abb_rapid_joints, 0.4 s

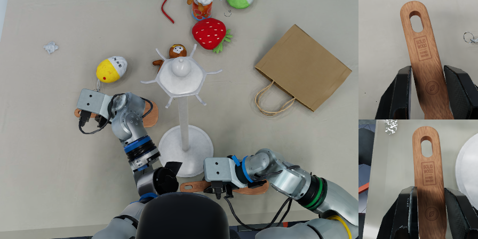R joints -38 -62 29 -44 39 56 52, 172 -55 75, -3 68 -73, 100 2 -3, 26. L joints -68 -11 51 10 -7 44 75, 381 202 76, 31 56 -77, 94 -31 15, 28. Camera -5 12 869, 40 -2 -91, -8 -100 -2
T_ROB_R: MoveAbsJ [-37.6,-61.5,28.9,-44.4,39.3,56.1,52.4], vmax, fine, tool0;
T_ROB_R: g_MoveTo 25.9;
T_ROB_L: MoveAbsJ [-67.6,-10.9,51.3,10.3,-7.5,44.0,74.7], vmax, fine, tool0;
T_ROB_L: g_MoveTo 28.2;

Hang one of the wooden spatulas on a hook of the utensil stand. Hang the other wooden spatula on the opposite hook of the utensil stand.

T_ROB_R: MoveAbsJ [-32.5,-64.0,20.1,-34.8,42.3,41.6,62.3], vmax, fine, tool0;
T_ROB_R: g_MoveTo 0.0;
T_ROB_L: MoveAbsJ [-60.2,-12.9,45.5,-12.8,-8.8,61.8,57.1], vmax, fine, tool0;
T_ROB_L: g_MoveTo 0.0;
